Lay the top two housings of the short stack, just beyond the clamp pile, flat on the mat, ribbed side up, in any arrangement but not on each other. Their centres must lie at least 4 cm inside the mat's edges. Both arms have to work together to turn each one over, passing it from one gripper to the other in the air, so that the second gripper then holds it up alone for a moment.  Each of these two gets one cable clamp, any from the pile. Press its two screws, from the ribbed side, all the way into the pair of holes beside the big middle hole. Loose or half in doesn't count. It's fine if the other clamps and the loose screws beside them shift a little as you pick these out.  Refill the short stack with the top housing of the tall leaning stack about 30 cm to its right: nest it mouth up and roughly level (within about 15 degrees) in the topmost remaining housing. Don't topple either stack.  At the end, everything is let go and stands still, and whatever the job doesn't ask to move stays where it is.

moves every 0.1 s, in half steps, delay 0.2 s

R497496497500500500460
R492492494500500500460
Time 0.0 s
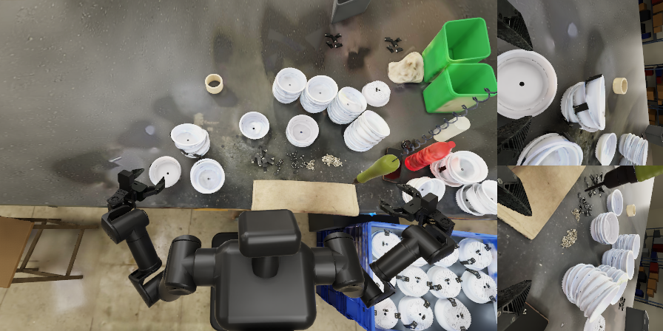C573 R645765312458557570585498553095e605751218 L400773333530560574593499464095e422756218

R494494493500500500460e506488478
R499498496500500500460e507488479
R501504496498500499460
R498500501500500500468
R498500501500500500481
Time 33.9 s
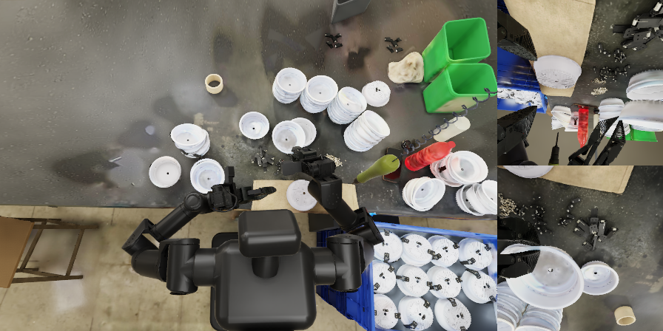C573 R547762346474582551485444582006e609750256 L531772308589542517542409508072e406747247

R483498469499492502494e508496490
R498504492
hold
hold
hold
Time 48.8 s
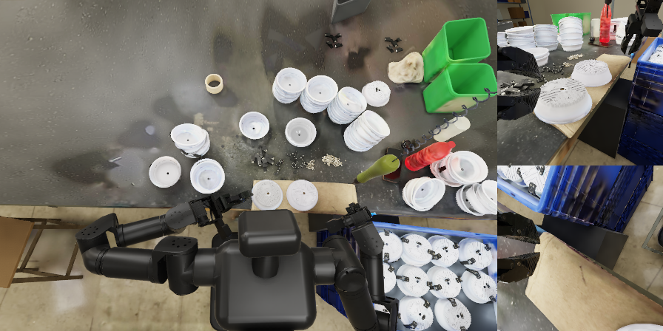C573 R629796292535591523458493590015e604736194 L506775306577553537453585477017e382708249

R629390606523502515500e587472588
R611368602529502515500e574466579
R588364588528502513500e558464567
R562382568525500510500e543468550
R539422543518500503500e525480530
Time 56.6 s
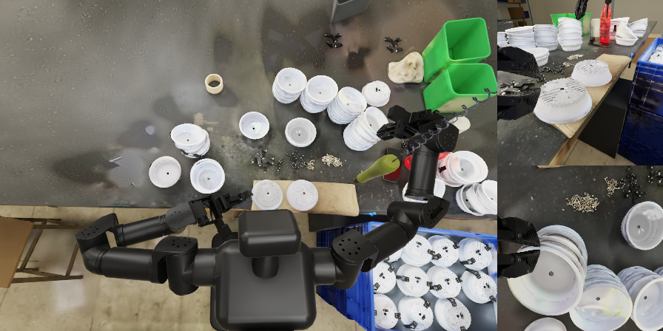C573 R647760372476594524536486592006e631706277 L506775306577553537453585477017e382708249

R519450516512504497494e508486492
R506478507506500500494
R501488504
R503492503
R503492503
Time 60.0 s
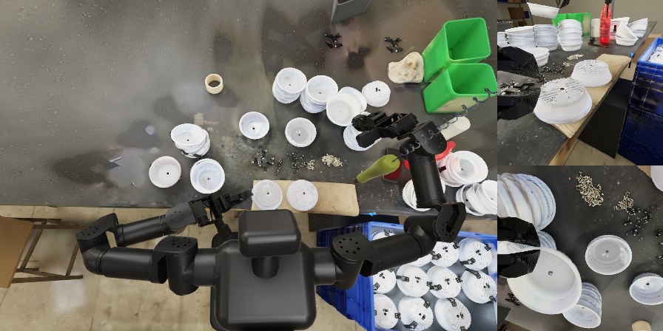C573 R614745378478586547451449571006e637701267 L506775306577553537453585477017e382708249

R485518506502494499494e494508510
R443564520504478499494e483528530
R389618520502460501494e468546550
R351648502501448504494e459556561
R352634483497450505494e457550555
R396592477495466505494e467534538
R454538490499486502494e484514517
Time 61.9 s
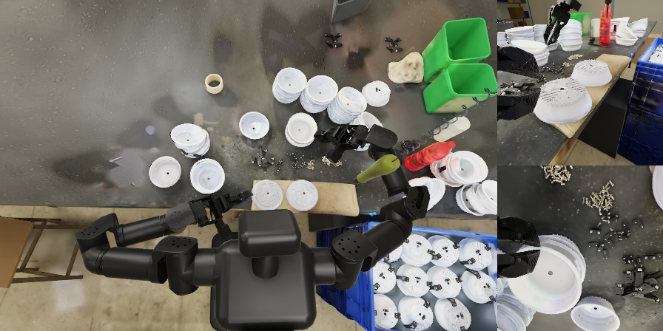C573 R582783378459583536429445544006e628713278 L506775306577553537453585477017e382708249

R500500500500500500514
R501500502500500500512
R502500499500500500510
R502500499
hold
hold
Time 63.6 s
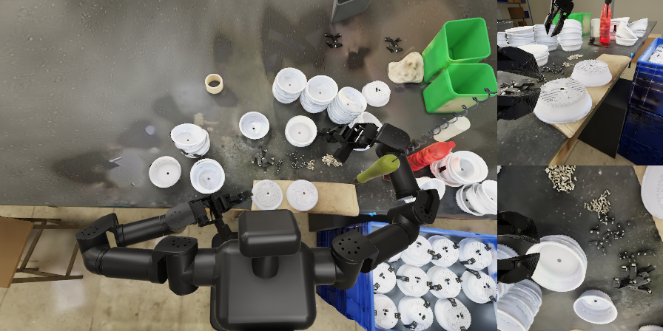C573 R587771375459583537429445544017e631709275 L506775306577553537453585477017e382708249

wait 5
L501498502e500500500
L505494505499498496500e501504502
L511490511495494491500e504508505
L516486520492492486500e505514509
L521482530491490482500e508520512
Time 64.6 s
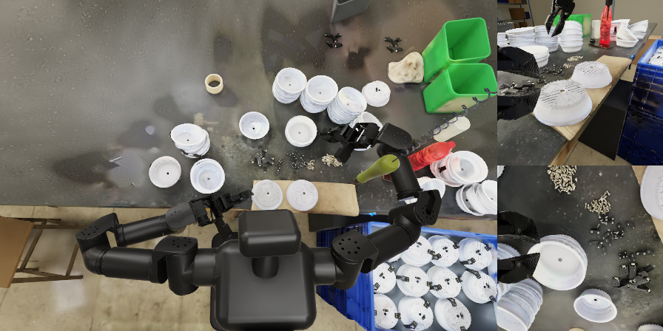C573 R586771375459583536429445544017e632708274 L507774307577551537455586476017e383709249

L523478539492486477500e511524516
L525476545489482474500e513528517
L523476552486480471500e514530521
L523472560485478469500e517532522
L519474569485476469500e521536525
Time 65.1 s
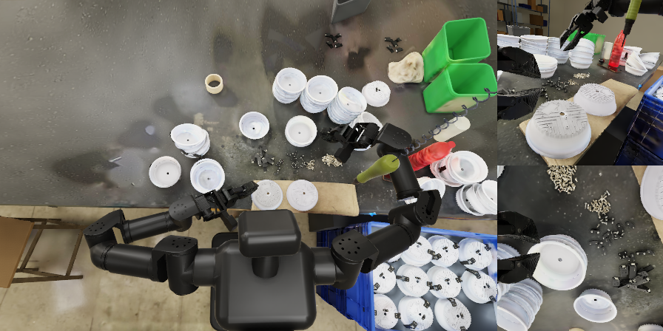C573 R586771375459583536429445544017e632708274 L512768316582539543477590462017e385715253

L518476574485474467500e524538527
L513482577481470468500e526540528
L510488580479468468500e531540529
L508492581479468468500e533540530
L503502578477466469500e535538530
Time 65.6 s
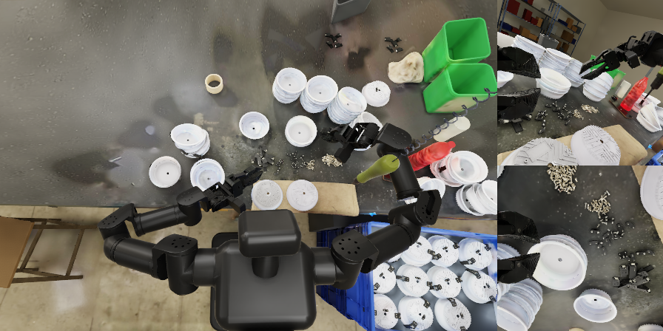C573 R586771375459583536429445544017e632708274 L517762334578523558515583447017e391724260

L500510575476466471500e540538531
L500520568472466474500e541538530
L501530562471466477500e546536531
L506536550471468479500e548534530
L507544542468470482500e549532528
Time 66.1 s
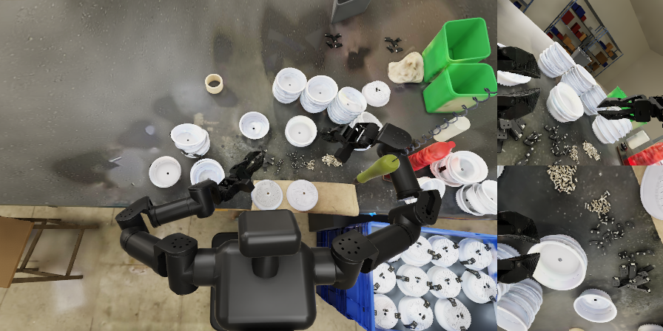C573 R586771375459583536429445544017e632708274 L517766354560521577557557440017e402735268

L512548530467472484500e551530527
L515548519468474488500e551528527
L522550504466476491500e553526525
L526548495467480493500e552522523
L531546485467484494500e550520522
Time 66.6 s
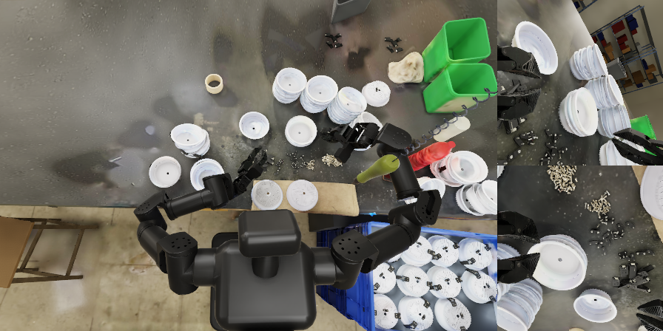C573 R586771375459583536429445544017e632708274 L521780360543540581578529444017e415742275

L531542477470486496500e549516520
L535534470470490498500e548514518
L536530465471492500500e546512516
L536522465475494499500e544510515
L534518464477496500500e539508512
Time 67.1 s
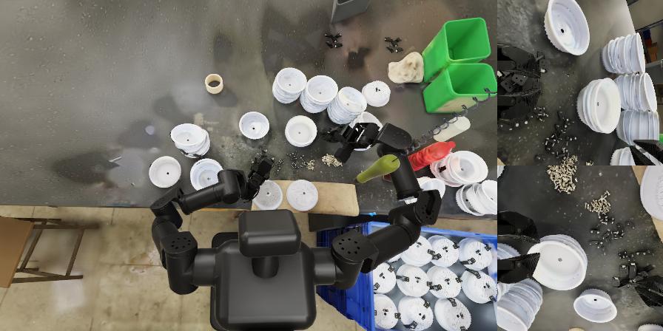C573 R586771375459583536429445544017e632708274 L529791352536561571585511448017e427747279

L530514465480498501500e536506511
L528508467482500501500e532504510
L523506471485500500500e527504507
L519502478490500501500e520502505
L514502482492502500500e516502504
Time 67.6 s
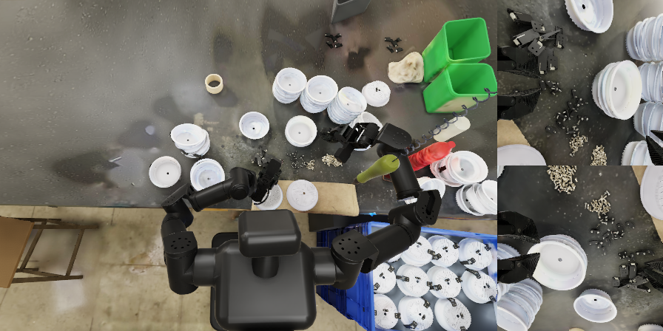C573 R586771375459583536429445544017e632708274 L536794343534572560585502448017e435748282

L508500492e509500504
Le504500501
hold
hold
hold
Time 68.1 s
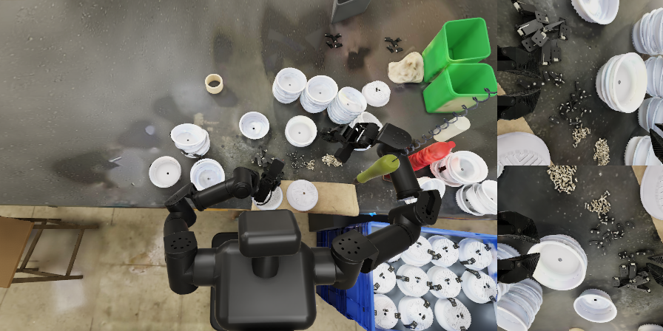C573 R586771375459583536429445544017e632708274 L539794340535575556585500447017e438749283

hold
L504514505498500501500e509502502
L513536517e517502502
L512540520e518502503
L505524509e511502501
L501504504
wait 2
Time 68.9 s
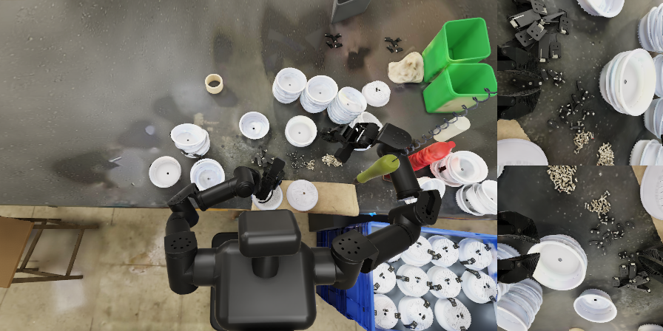C573 R586771375459583536429445544017e632708274 L541800343535575556585500447017e440749283

hold
L500500500500498500483
L500500500500498500483
L502500499500500500490
L501500502500500500492
L501500502500500500492
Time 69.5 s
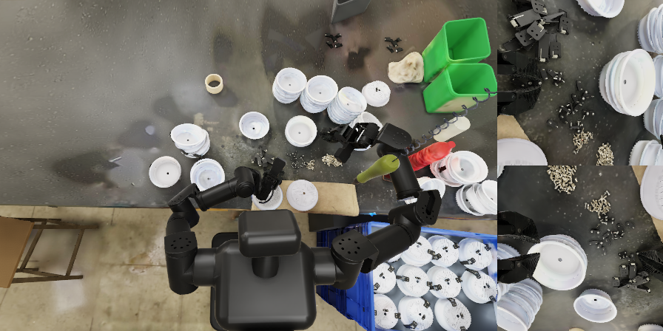C573 R586771375459583536429445544017e632708274 L541800343534575556585500448008e441750283

L498500501500500500492
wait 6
L506480498e507498504
L512432490e518494514
L521388486e527488522
L518398491e524488520
L510448499e511494511
L504486501
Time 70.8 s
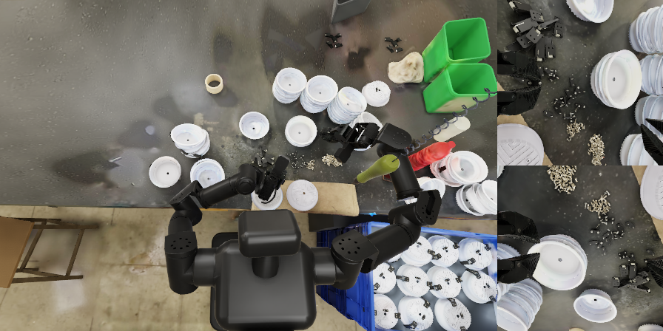C573 R586771375459583536429445544017e632708274 L543784340534576556585500448008e443748285

hold
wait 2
L516496489502504499492e506496507
L553490460501514498492e514484521
L591486423501526496492e523470537
L600490398501534498492e530458548
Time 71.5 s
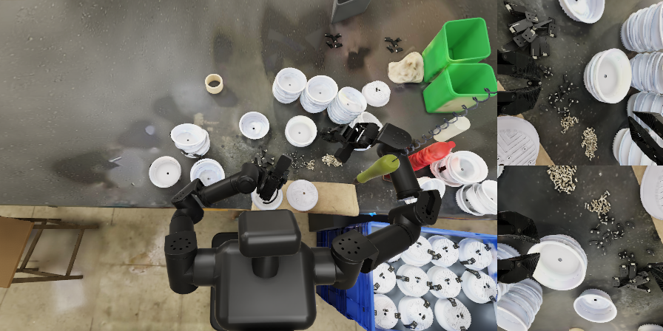C573 R586771375459583536429445544017e632708274 L545782338536575555584499446008e445747287

L582504392502534501492e528452548
L555516406504530505492e521456540
L527518439502520506492e515470525
L508508477501508502492e505486511
hold
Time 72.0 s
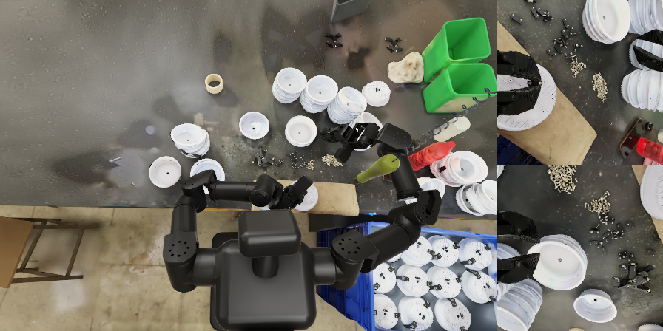C573 R586771375459583536429445544017e632708274 L565783315549575544568499427008e451738296

hold
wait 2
L501510502
L503522503
L500526500
L499524498
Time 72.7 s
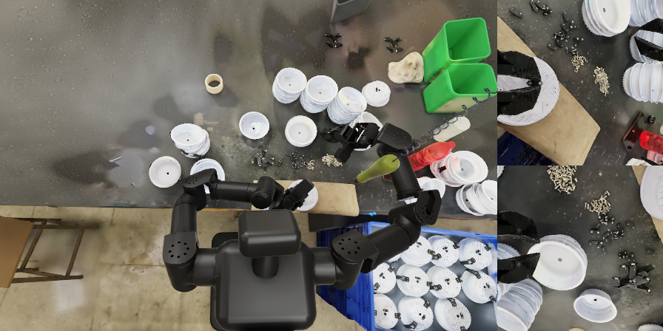C573 R586771375459583536429445544017e632708274 L566785314550575544566500425008e451737297

L496522499499498502492
L494524500
L494520500
L491520498497498503492
L491518498
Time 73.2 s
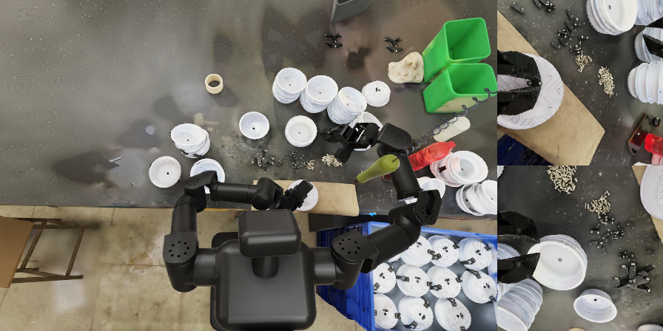C573 R586771375459583536429445544017e632708274 L566789314549575544567500426008e451738296

L491522498
L489526499497500505492e499496502
L487530497498500507492e499496502
L484532496498500507492
L484530496498500507492
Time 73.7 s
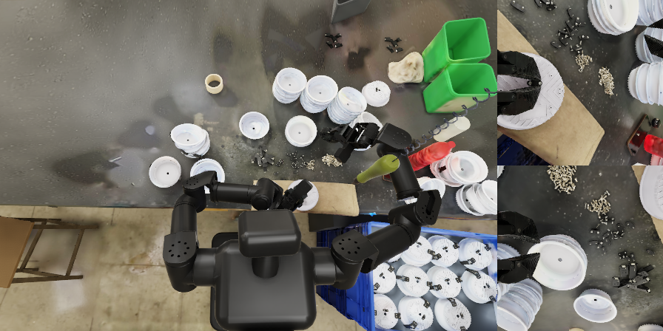C573 R586771375459583536429445544017e632708274 L566790314550575544567499426008e451738296

L484530496498500507492
L484530496498500507492
L484530496498500507492
L484530496496500507492
L484530496496500507492
L484530496496498507492
L484530496498498507492
L484530494498500507492
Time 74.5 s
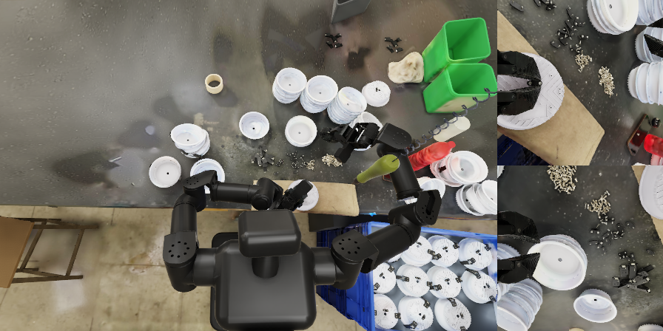C573 R586771375459583536429445544017e632708274 L566790314550575544567499426008e451738297

L484530494498500507492
L484530494496500507492
L484530494496500507492
L484530494498500507492
L491512498499500502492
L500494500500500500492
L500496500500500500514
L500498500500500500509
L500498500500500500507
hold
